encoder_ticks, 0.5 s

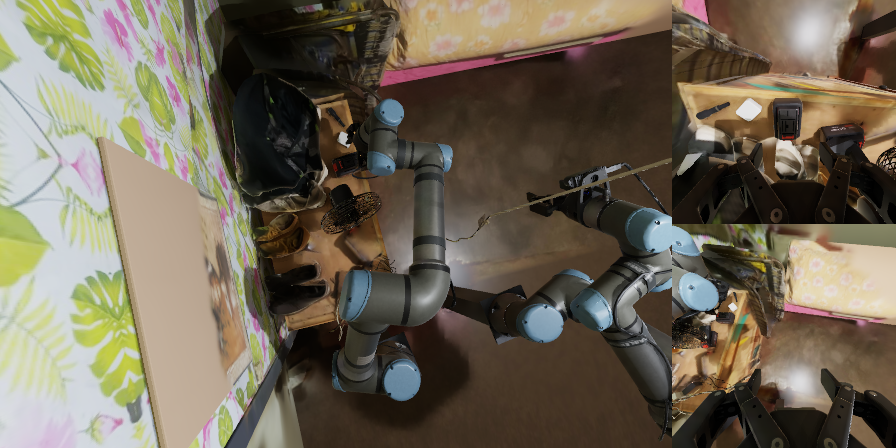R joints -73 -54 -112 -78 82 16, 372 -288 430, 48 -1 -88, -2 -100 0, 88. L joints 63 -53 71 -100 -74 -296, 711 96 133, -1 29 -96, -100 3 2, 85. Camera 390 283 1419, 10 -4 -99, -36 -93 0
1219,1436,777,1159,2987,2231,88,2763,1444,2850,916,1208,-1318,85

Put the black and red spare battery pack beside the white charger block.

1219,1436,777,1159,2987,2231,88,2761,1437,2843,927,1208,-1319,84
